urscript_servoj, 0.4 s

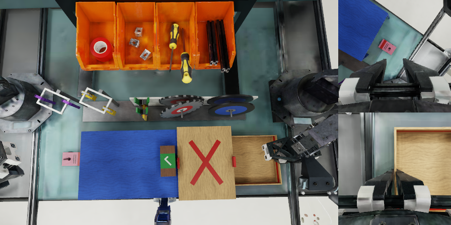R joints 54 -15 68 30 22 -62, -200 -375 27, -35 1 -94, 0 100 1, 3. L joints -56 -30 32 1 73 -1, -212 328 238, -22 -14 -97, -56 83 0, 32. Camera -147 -6 682, 16 -2 -99, -2 -100 2
servoj([0.9498, -0.2637, 1.1908, 0.5290, 0.3921, -1.0903]) # right
rq_move(241) # right
servoj([-0.9812, -0.5237, 0.5506, 0.0088, 1.2784, -0.0197]) # left
rq_move(119) # left

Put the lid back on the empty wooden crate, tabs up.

servoj([0.9499, -0.2628, 1.1975, 0.5268, 0.3872, -1.0900]) # right
rq_move(154) # right
rq_move(113) # left
